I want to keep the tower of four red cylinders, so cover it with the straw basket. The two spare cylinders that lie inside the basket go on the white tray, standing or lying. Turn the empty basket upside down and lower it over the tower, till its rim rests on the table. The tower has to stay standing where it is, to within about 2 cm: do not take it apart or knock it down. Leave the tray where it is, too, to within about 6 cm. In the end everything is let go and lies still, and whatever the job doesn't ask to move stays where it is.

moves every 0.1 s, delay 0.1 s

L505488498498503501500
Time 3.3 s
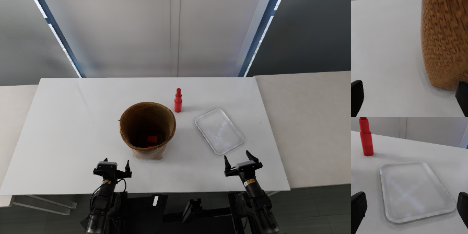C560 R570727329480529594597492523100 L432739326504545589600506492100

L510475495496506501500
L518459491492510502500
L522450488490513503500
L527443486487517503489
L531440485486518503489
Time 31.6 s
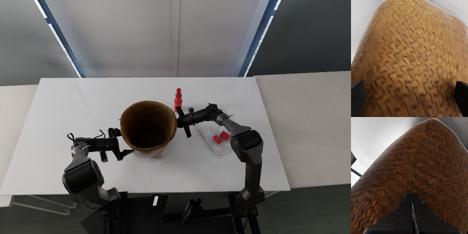C560 R494732370413549497537560429000 L447732347570560538459491591096

R481444472532476510500 L528444507539510499500
R481447473535475509500 L530444507542512500500
R481450474537475508500 L531445507543514503500
R481452474537475508500 L531447506543515505500
R480453473537476508500 L532448505543516507500
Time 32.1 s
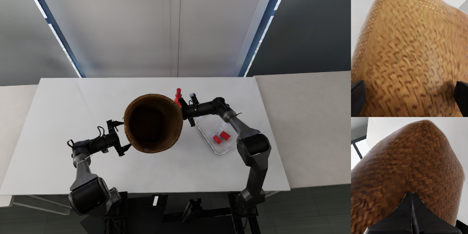C560 R497715376411544506541587473000 L450715353568542561468442575096

R479453473536476508500 L532450504543517509500
R478452474536477508500 L532451504542517511500
R476451474535477509500 L532451504542517513500
R475450474535478510500 L533452504541517515500
R474450474535478511500 L532454504540517517500
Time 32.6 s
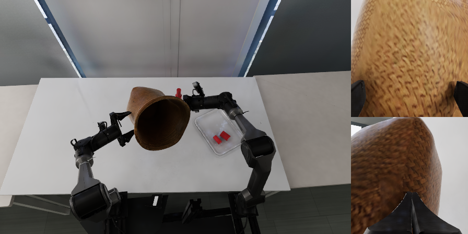C560 R501703383409538516541588524000 L455700359570522568492408538096

R472450473534478511500 L532457504539517519500
R471450472533478511500 L531461504537517520500
R470452471532479510500 L531467506536517521500
R469455469531479509500 L530472506535516522500
R468456468530479508500 L529476507535516523500
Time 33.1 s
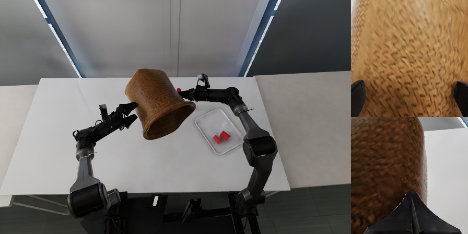C560 R505691392407525525536569563000 L460686365575512565524403489096

R467456467530479508500 L528479508534515523500
R467458466529480507500 L528482509535514522500
R467460465529480506500 L528485509535514522500
R467462464528480504500 L527488510535514523500
R466464464528480503500 L527489511535513523500
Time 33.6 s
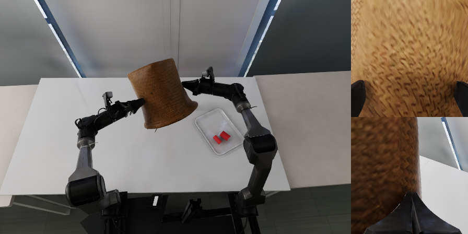C560 R509684398406516531535544583000 L465680371580509559546427449096

R467468464527480501500 L528493512535513523500
R467472465526481500500 L529496513534514524500
R470483470524482498500 L533503518534514525500
R473491475523482496500 L537508522533514525500
R476511483516483495500 L543523528526514520500
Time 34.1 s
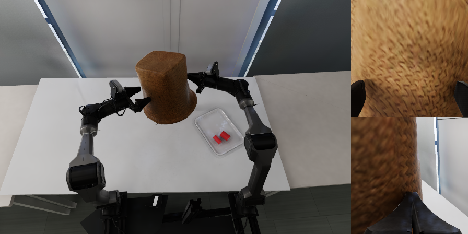C560 R515679406408511537538509592000 L470680382584513552553480418096

R478526489509484496500 L548536532517514516500
R476541489503484496500 L549550528508513512500
R472550487499484496500 L548557523503512510500
R467554484498483496500 L546560516500511510500
R464556482497482496500 L545561512500511510500
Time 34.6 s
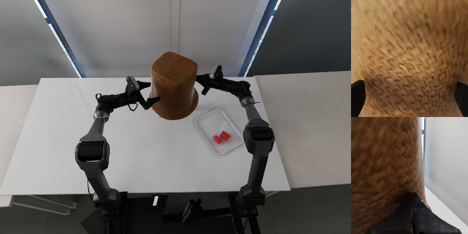C560 R525701418411519542543503590000 L478702398586524545547497412096

R460556480496482496500 L543559508500510510500
R458555478496482496500 L543556505500510510500
R463548482498485496500 L536548503500509509500
R470542488499489496500 L531540502501508508500
R479532494500493496500 L523530501502506507500
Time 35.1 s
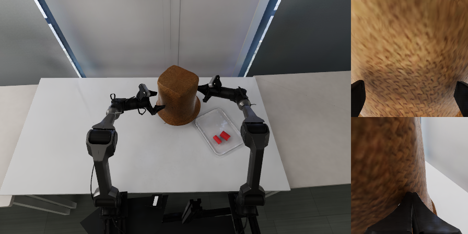C560 R529728424414530541544506589000 L482731404583539540545496411096

R490525501500497496500 L517523502502505506500
R500518504501500496500 L509514501502504505500
R510516508500504496500 L501511502501502505500
R508513505500503496500 L501509500501501504500
R504509503500502497500 L501505500501501503500
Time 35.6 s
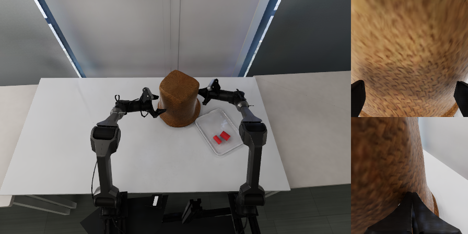C560 R531736426415533542546506589000 L483739405581544538544498410096

R502504501 L502501501502500503500
R501502501 L502500501
R501502501 L502500501
R501502501
R501502501
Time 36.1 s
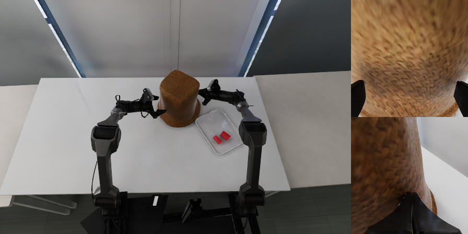C560 R531737426416535542547505588000 L483740405581545539544499410096

L501498500
L501497499
L501497499
L501497499
hold
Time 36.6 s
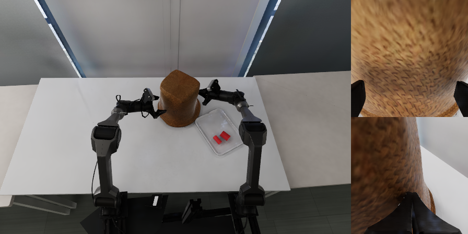C560 R531737426417535543547504588000 L483740405580546539543500410096

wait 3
R481499488499494501500 L509496497500502498500
R463498477499488503500 L519493493500505497500
R452496467498483504500 L525490490501506496500
R438495456497478505500 L532486488501508495500
R438488458498478506500 L531480488502508494500
R440481461499479506500 L531473488503509494500
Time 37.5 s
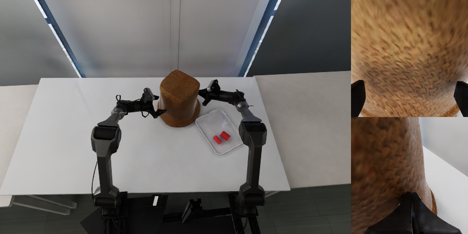C560 R531737426416535542546505589000 L483740406580546539544500410096

R437480463499479506500 L529473490503509494500
R433479465499479506500 L526472492503509494500
R431481465500479505500 L524475493503509494500
R430486465499479505500 L523478493503509494500
R442494471499483504500 L521484493502508494500
